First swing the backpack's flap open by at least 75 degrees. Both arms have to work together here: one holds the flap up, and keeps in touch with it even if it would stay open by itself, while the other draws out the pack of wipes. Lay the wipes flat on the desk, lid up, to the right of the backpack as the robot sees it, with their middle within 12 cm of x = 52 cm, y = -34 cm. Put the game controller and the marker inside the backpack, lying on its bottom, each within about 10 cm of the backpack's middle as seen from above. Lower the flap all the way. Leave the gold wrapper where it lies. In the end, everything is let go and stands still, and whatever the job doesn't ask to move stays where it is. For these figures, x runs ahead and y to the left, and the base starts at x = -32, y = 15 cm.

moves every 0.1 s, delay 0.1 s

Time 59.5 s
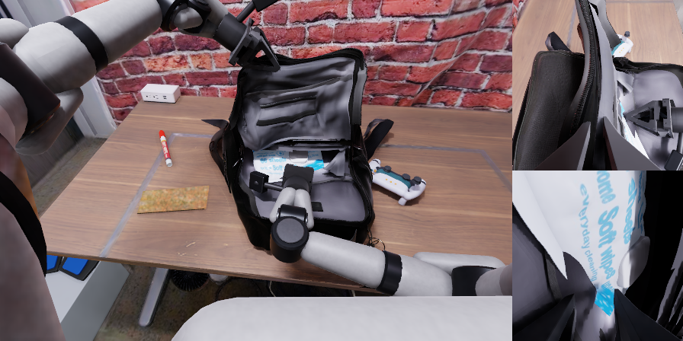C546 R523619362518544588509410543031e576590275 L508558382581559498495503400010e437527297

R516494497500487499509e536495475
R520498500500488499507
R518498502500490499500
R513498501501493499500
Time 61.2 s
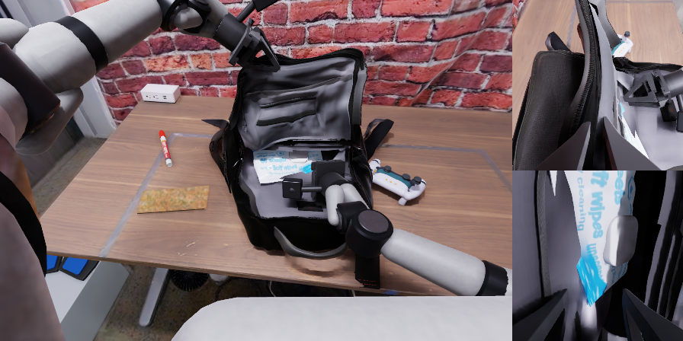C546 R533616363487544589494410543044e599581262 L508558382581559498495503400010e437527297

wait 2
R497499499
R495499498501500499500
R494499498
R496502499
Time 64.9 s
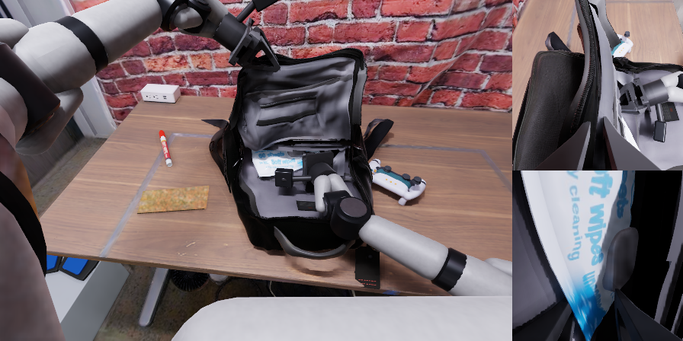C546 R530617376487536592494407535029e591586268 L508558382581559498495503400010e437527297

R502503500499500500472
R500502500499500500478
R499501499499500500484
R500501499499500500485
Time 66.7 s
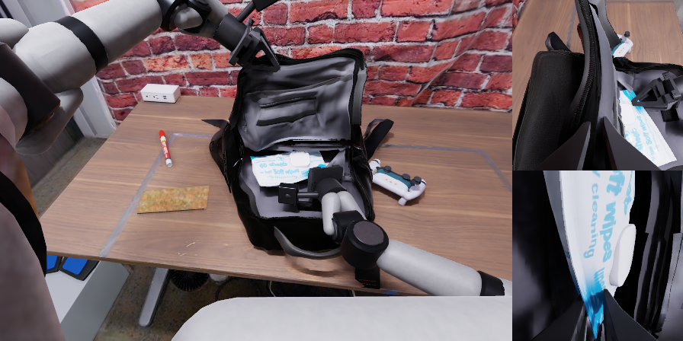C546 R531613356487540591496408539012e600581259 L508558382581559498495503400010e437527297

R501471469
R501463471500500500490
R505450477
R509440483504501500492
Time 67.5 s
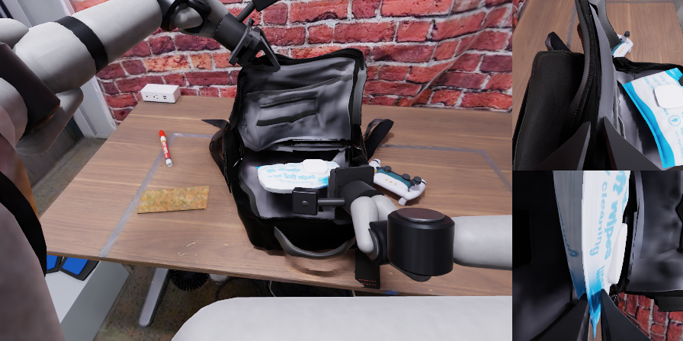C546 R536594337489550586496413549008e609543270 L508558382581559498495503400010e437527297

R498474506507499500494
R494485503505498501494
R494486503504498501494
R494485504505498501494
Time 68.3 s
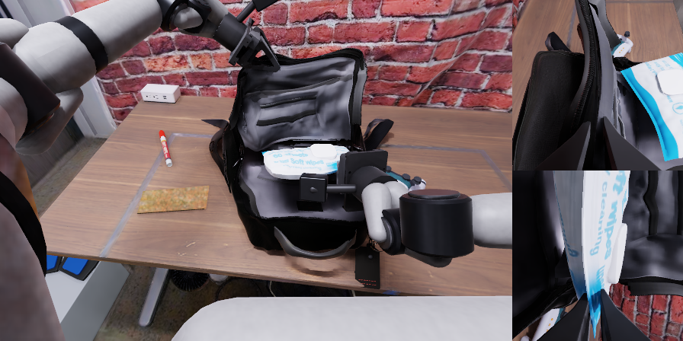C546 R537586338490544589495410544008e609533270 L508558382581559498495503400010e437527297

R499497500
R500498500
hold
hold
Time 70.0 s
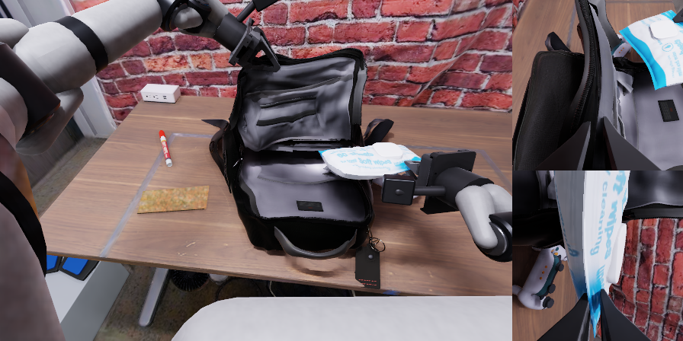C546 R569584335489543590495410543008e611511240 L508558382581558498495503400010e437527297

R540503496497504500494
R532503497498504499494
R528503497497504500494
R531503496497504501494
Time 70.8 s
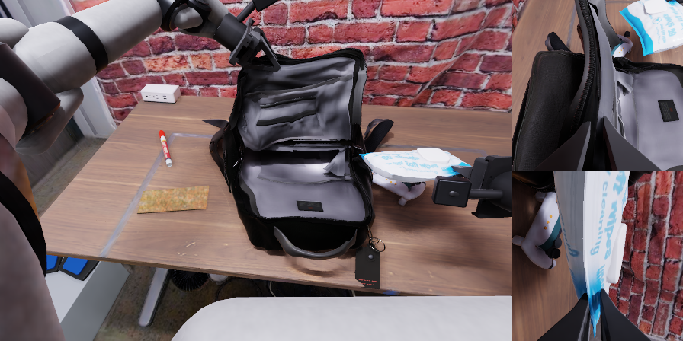C546 R591586333495547588498412547007e609505232 L508558382581558498495503400010e437527297

R541504495497505500494
R531504495497505499494
R527505495497504500494
R532505495497504501494
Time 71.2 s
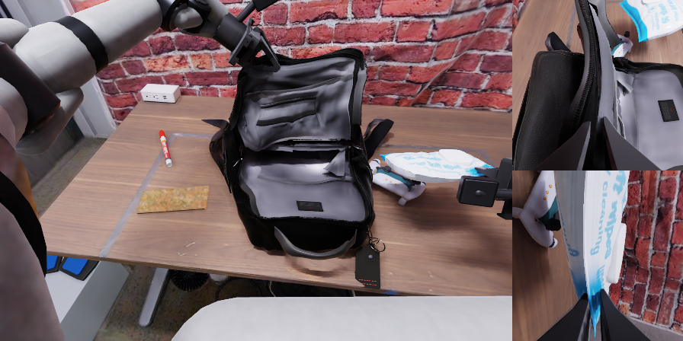C546 R602586332499548588499412548007e608504231 L508558382581558498495503400010e437527297

R543506493496506500494
R529505493497504500494
R526506494497504501494
R531508495498504502494
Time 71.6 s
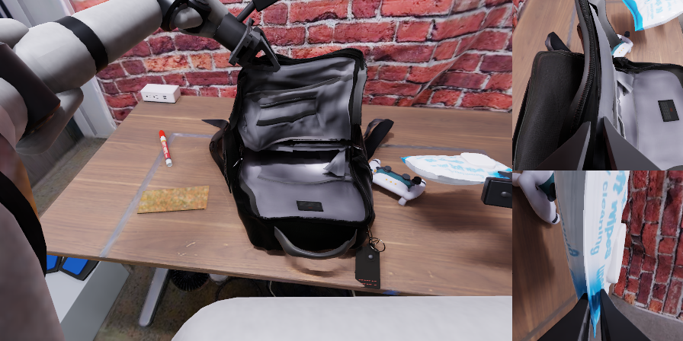C546 R613587331502550586501414550007e608504231 L508558382581558498495503400010e437527297

R541508494497506500494
R538514493498506500494
R533519494499505501494
R531523494499505502494
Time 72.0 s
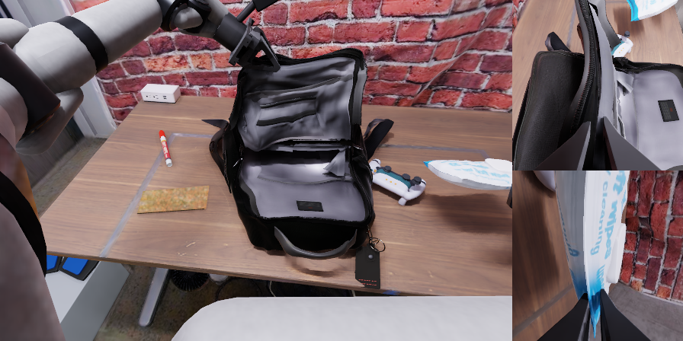C546 R629592329509552585504414552007e609506233 L508558382581558498495503400010e437527297

R530524493499505502494
R530523494499505501494
R532525495500505500494e502525507 Le502510500
R518515498501503501494
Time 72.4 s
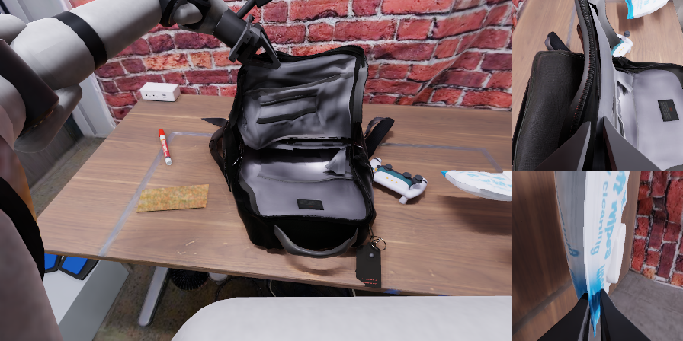C545 R643598325514554583508416554007e613508237 L512555382581559497494503400010e440526298

R515516503503502501494
R517523502503503501494
R519525497502504500494
R510530496
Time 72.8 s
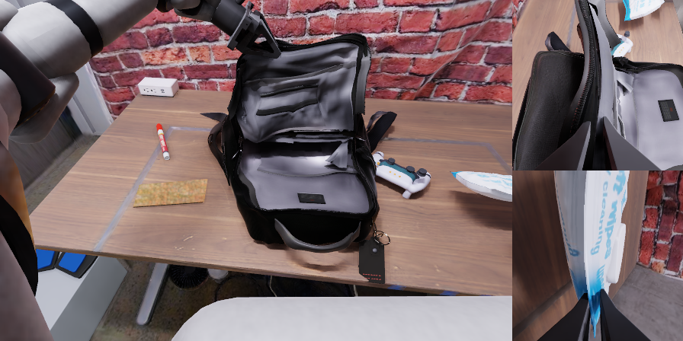C545 R646597332514554583509416553007e612509244 L508548387581559498495503400010e438522301

R506535497
R506530498
R505524498
R503514499502501500514
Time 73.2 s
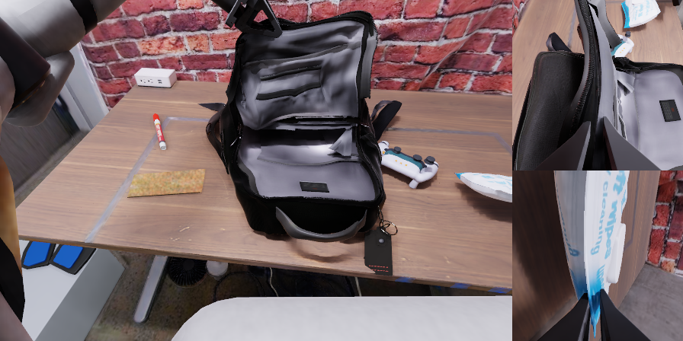C545 R650596331515554583509416553007e614507244 L511537388581558498495504400010e442517302

R502508499501501501512
R502506496499501501510
R503504496
R503504496
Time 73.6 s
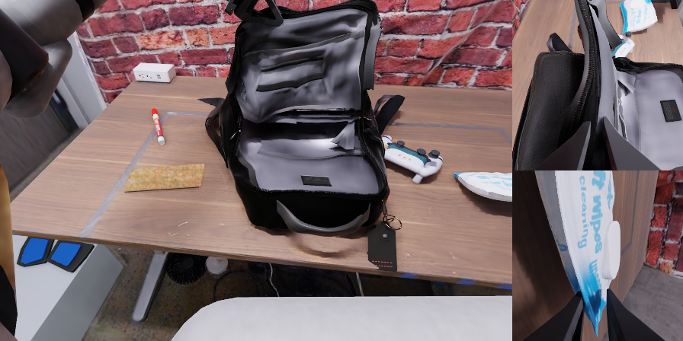C544 R650593333516552584509415551018e613507245 L512533390581558497494504400010e443515305

R503504496
R502512496499501501511
R502519497499501500511
R502525496500501500518
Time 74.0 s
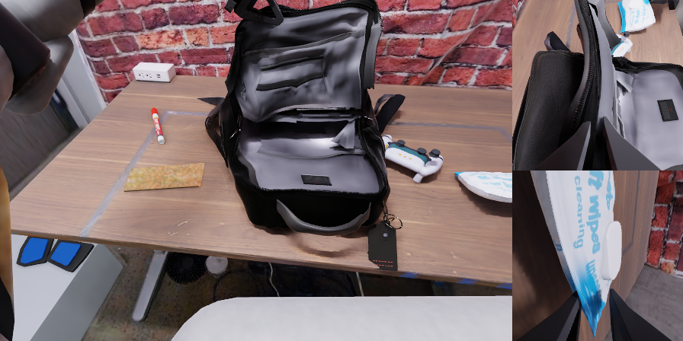C544 R650594333516552584510415551025e613507245 L512532390581559497494503400010e444514305

R502526495500501500513e499527495 Le509519501
R500521488500500500510e497520490 Le507517501
R499513483e494517481
R497506475
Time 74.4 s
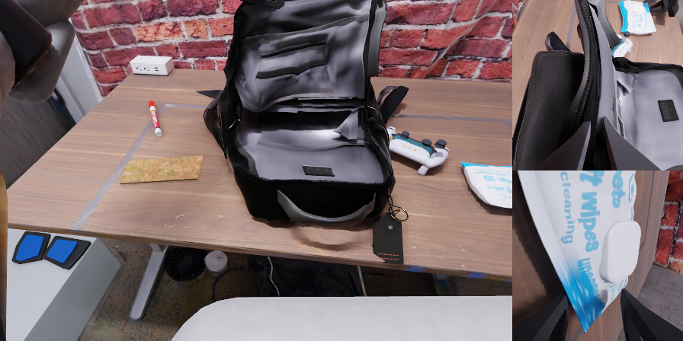C545 R652598327514553583510416552042e616509240 L513529385581558498496503400010e448515300

R498496474e491500473 Le505506501
R497479485499500499507
R497479479493500501507
R501469485492500501510
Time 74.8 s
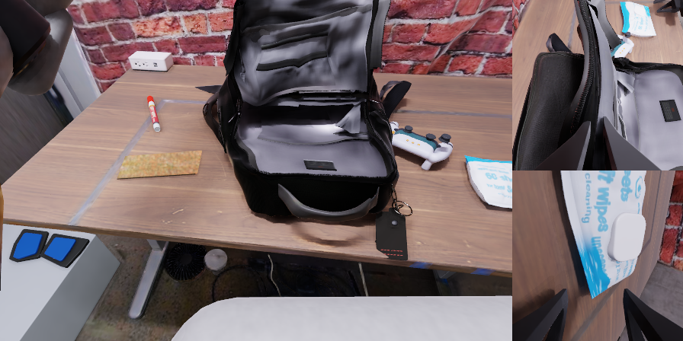C545 R649594316514558580511418557048e610509227 L512529386581558498495504400010e448517301

R502465489491501501507
R500480494494501501500
R501494496e496497496
R501505496e500497504
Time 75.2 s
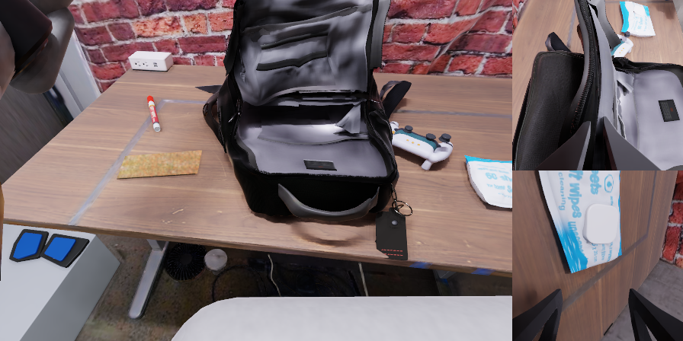C545 R650584314515564576512423563054e606506217 L512529386581559498495503400010e448517301

R499505498
R500505497
R500504498
R500502499
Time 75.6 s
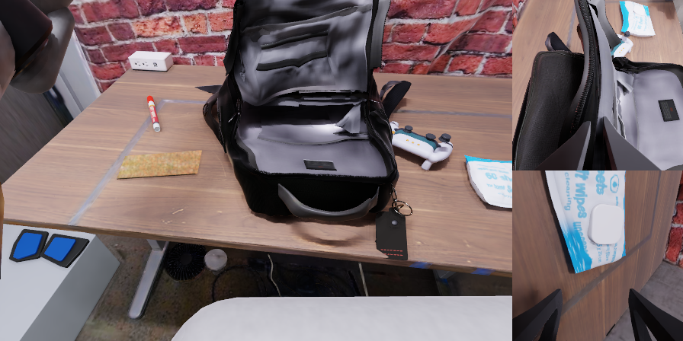C545 R649585314514564575512423563054e606505218 L512529386581559498495503400010e449517301

R500502499
hold
hold
hold
hold
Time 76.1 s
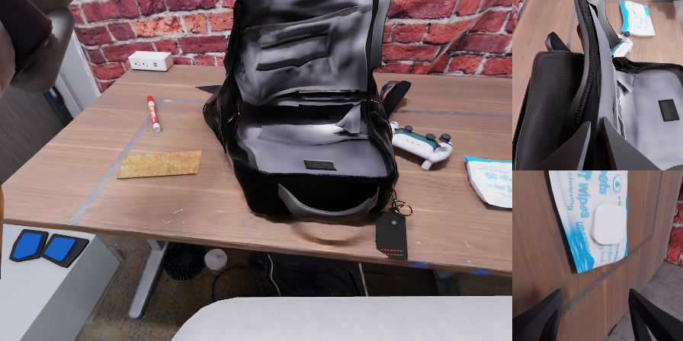C545 R649585314514564575512424563054e606505218 L512529386581559498495503400010e449517301

hold
R496499504499500501500 L500500500500500500510
R492498508497501503500 L500500500500500500510
R494498507498501503500 L500504499499500500507
R495498506498502503500 L497510500498500501516
R492497508496502504500 L494508501498500501515
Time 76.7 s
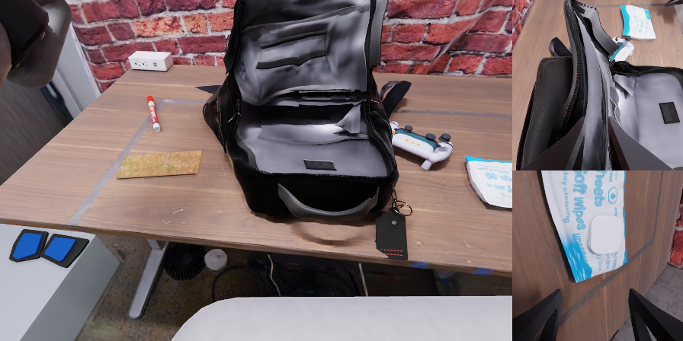C545 R647585316513567573515426565054e606505218 L513525386582558499495505400022e449516301

R491495510497501503500 L493505500498500501508
R494495509498501502500 L490501500499500500508
R494498506497502503500 L488498500499500500507
R493497508497502503500 L485495501e501493496
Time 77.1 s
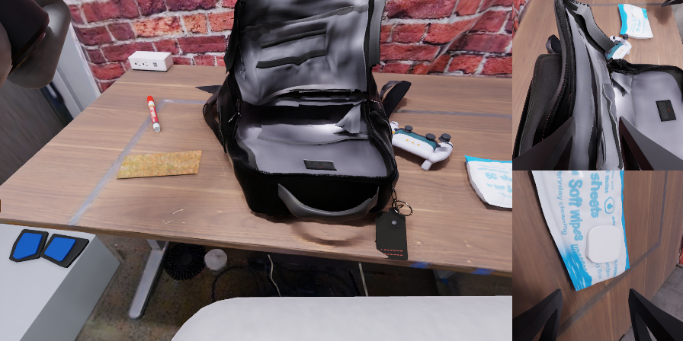C545 R644584318511570570520429568054e606505218 L511526386582558497494503400038e449516300

R493496508498501503500 L484494501e501492496
R495498506 L489495499
R495498506498501502500 L489497500500501501505
R494498507497501503500 L485497501500501501505
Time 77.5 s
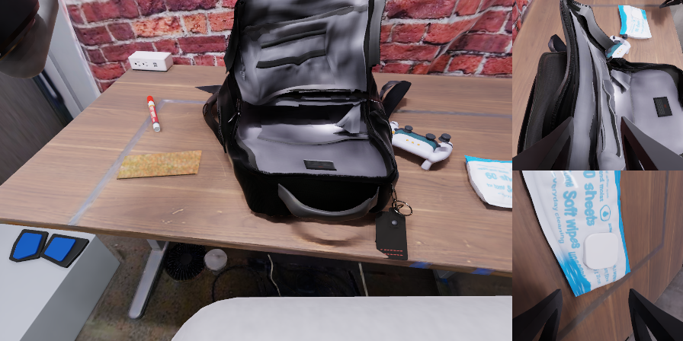C545 R642582320510573568524432569054e606505218 L506523386582558497495503400041e449513299

R492496510497501503500 L485496501
R491497509497501503500 L488496499501501502500
R491497508498501503500 L487496499
R492497508498501503500 L485500500502501503500
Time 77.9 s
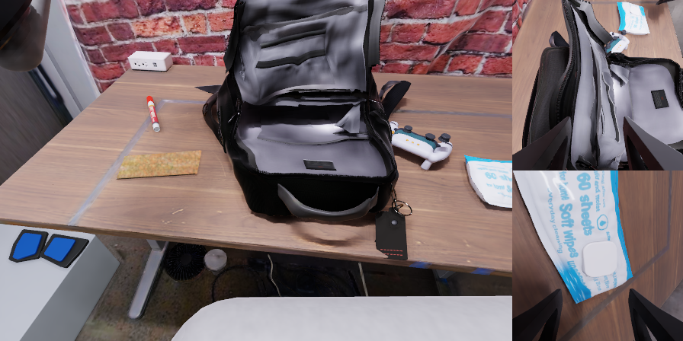C545 R639581323508576565529436571054e606505218 L500520386581559497494504400044e449512299

R492498508497501503500 L484505500503503505500
R491497509497500503500 L483507500503503505500e502497498
R491497509497500503500 L483507500503503505500
R493498507498501503500 L488505499502503505500
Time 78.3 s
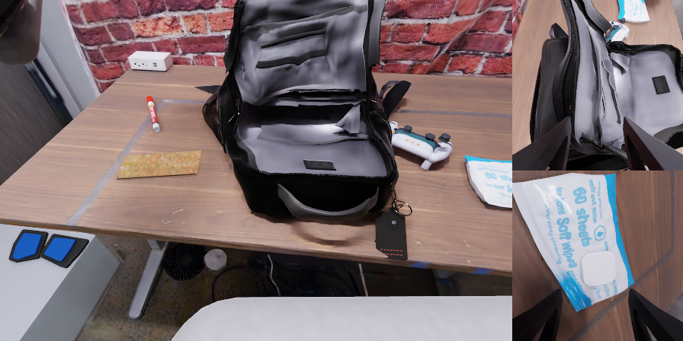C545 R637580325507578562532440573054e607505219 L495520386578563497490508401044e450510298

R493498507498501503500 L488508499502503505500
R493499506498500503500 L487510499502504506500
R492497508498500502500 L486510499503504506500
R492495508498501503500 L483507499503503506500
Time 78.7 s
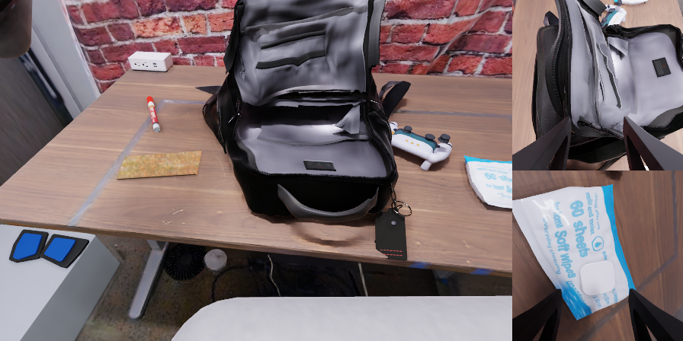C545 R633574326505580560535442574054e605498219 L490517385573569497484512402044e449502297

R494496506497501503500 L481509499503503507500
R491497507497500503500 L483512499502504507500e499491498
R491497507497501503500e504490510 L485509499503504507500
R492495508497501503500 L484505499503504506500
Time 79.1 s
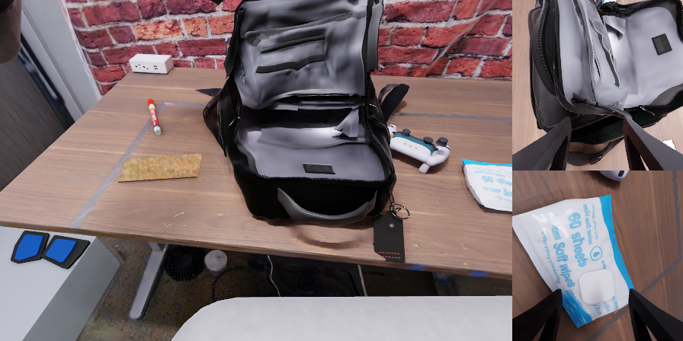C545 R630575328502582558539446575054e607498222 L485523385567575497478515404044e448502296

R492496508497501503500 L482508500503504506500
R491499507497501503500 L483511500503504507500
R491498506497501503505 L482510499502503507500
R493498506497501503505 L482510499503503507500
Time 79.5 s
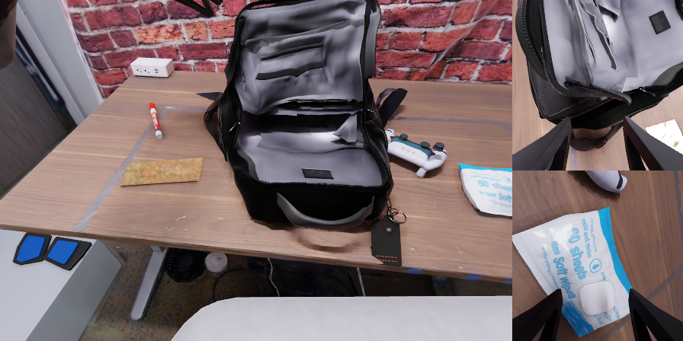C545 R628579332500583555541450576055e610500227 L480529385560580499472520406044e448504295

R492499507497501503500 L483512499503503507500
R492499507497501503500 L482513499502503507500e504499499
R493499506497500503500 L482513499502503507500e505498499
R492499507497500503500 L485510499503504506500
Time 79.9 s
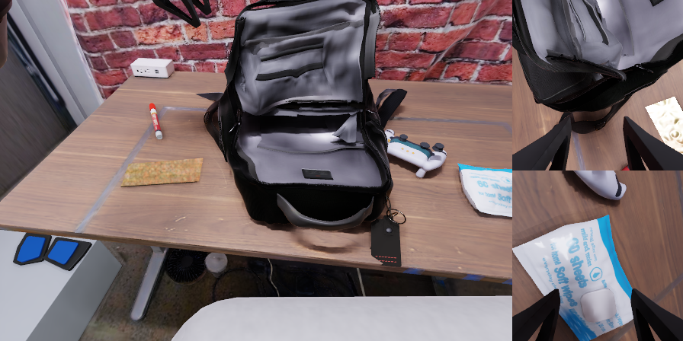C545 R625579335497585552544454577058e611500229 L471535385552585501467521408044e447504294

R493500507497501503500 L489507498504505506500
R492501507497501503500 L485509499503504507500
R492501507497501503500 L483510499503504507500
R493501506497501503500 L486510499503503506500
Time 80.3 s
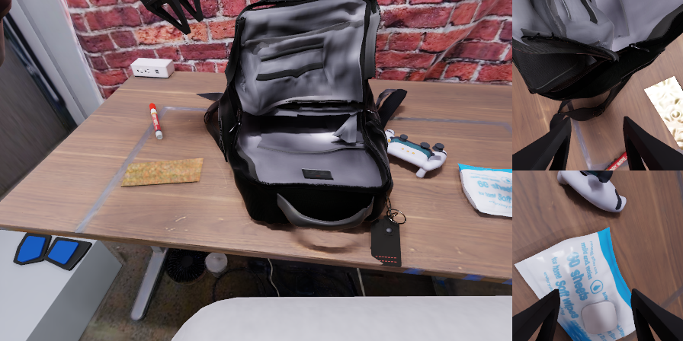C545 R622579337495586550546457578058e612501232 L469537384545589502459523412044e447504294

R494501506497501502508 L484510499503502506500
R494501506497501502508 L482510500504503506500
R493501506497501503505 L485510500504504506500
R493501506497501503500 L485512500503504506500
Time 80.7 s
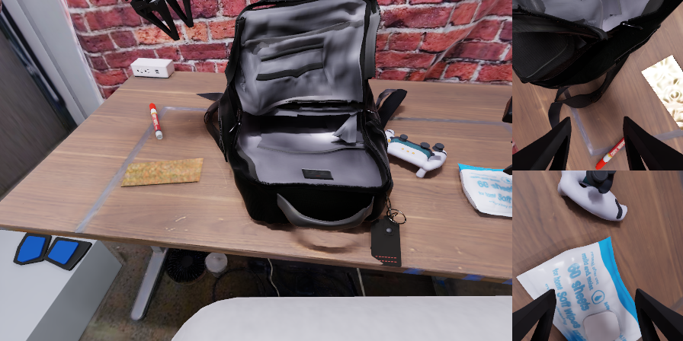C545 R619579339493587548549461578065e612501235 L463539384538592504453524415044e446504293

R494501506497501503500 L485510500504503506500
R492501507497501503505 L485511500504503506500
R492501507496501503505 L484511500504504506500e500501499
R491501507496501503500 L486511500504504506500e502501499
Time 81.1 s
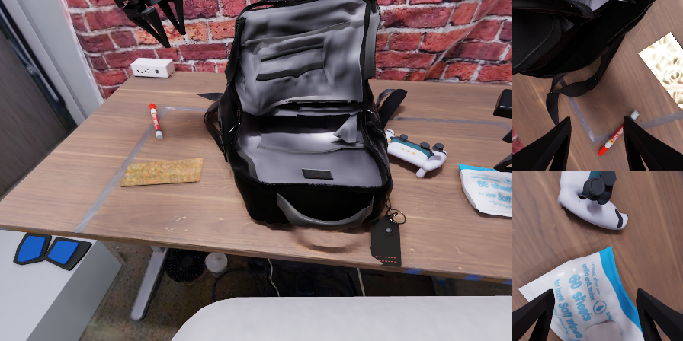C545 R617580342490588546551465578068e613502238 L458543384531595508446524419044e444505293

R492501507497501503500 L485512500503503507500
R492502506497501503500 L487508500504504506500
R493502506497501503505 L489509500504503505500
R493501506497501503505 L488513500504503506500
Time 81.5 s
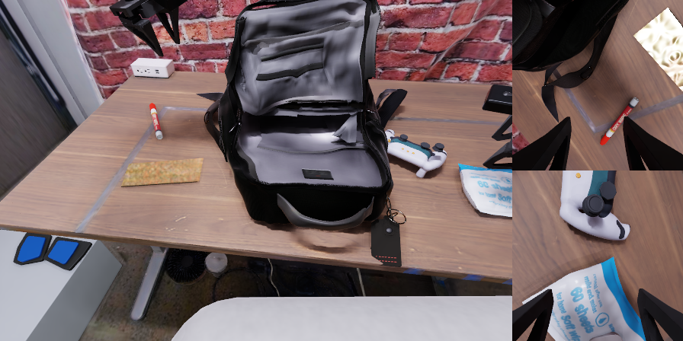C545 R614580345488590543554469579070e613503241 L454547384524597511440524423044e444505292

R493501506497501503500 L489514500504504506500
R492501506497501503500 L491513500504504506500
R492501505497501503500 L490514499503504506500
R494500504 L493510499502503504500
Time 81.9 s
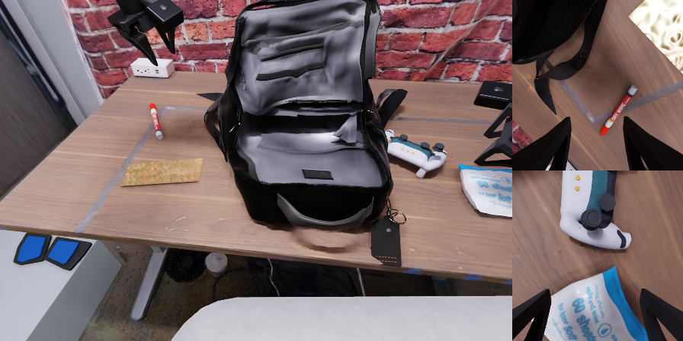C545 R611581347485590540556474579073e614504245 L450553385515598516434522428044e442505291

R495501504e503505505 L494510499502503504500
R495501504497501502500e503505506 L493514499503503505500
R492506500496500503500 L493515499503504505500
R496508499495502503500 L491514499503503506500
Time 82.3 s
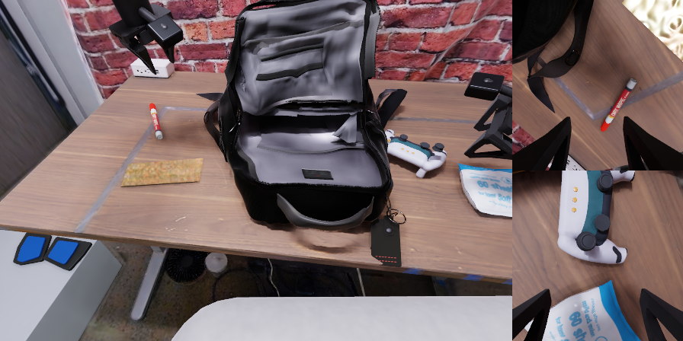C545 R608580350484590540556475579073e615505247 L448557385511598519430521432044e441505290

R495502504497501503500 L491515499503503506500
R493500505498500503500 L494512499503503504500
R492500505498500503508 L493510500503503504500
R493501505497501503508 L491513499503503505500
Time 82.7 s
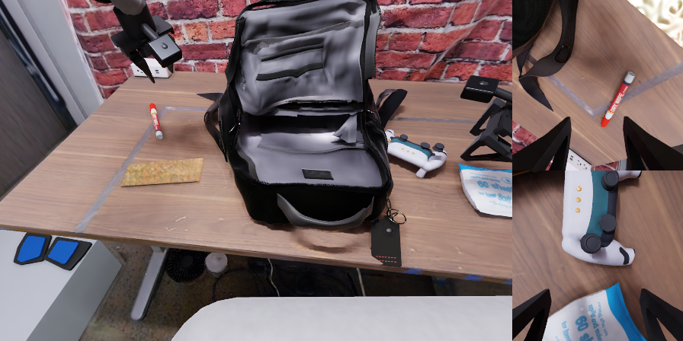C545 R607581351482591537558480579076e615506250 L446562385504597524425519437044e439506288

R492501506497501503505 L492515499503503505500
R491501506497501503500 L492515499503503505500
R491501506497501503500 L491515500503503506500
R493501505497501503500 L493513499502502505500
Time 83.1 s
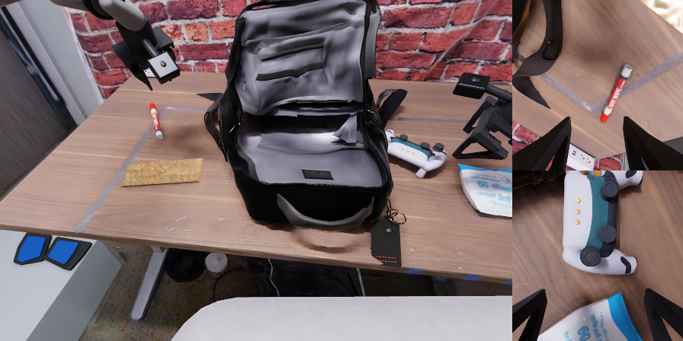C545 R605582353480591535560483578080e615507252 L444567385499596528421516441044e438506287

R493501505497501503505 L494512499503503504500
R493501505497501503505 L493514499503503504500
R491501505497500503500 L491516498503503505500
R491501505497500503500 L492516499503503505500
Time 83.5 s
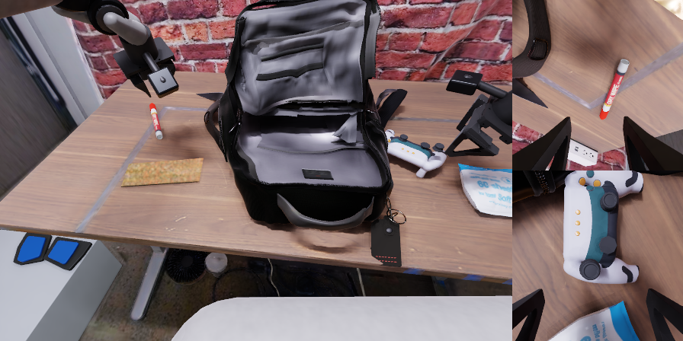C545 R602582355477592533562488578084e615508256 L441571386493594533417513445044e437506286

R492500506497501503500 L492517498503504505500
R494500504498501502500 L494513498502502504500
R494500503498500502500 L493513498501502504500
R494501503498501502500 L493513499502503504500
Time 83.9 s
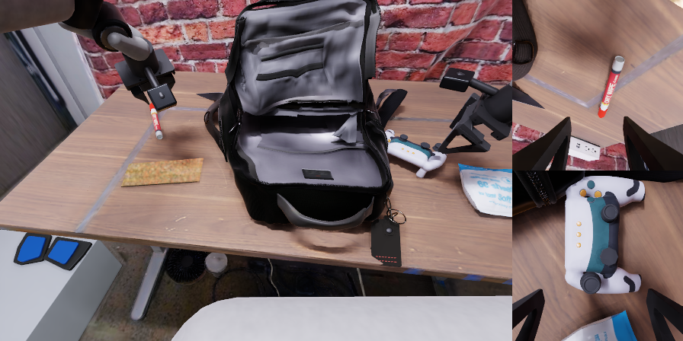C545 R600583357476592531563490577084e615509258 L440575386489592537415510449044e436507285

R493500504498501503500 L493516498502503504500
R494500504498500503500 L494516497502503504500
R496500504 L494513497502502503500
R495500503498501502500 L495512497501502503500
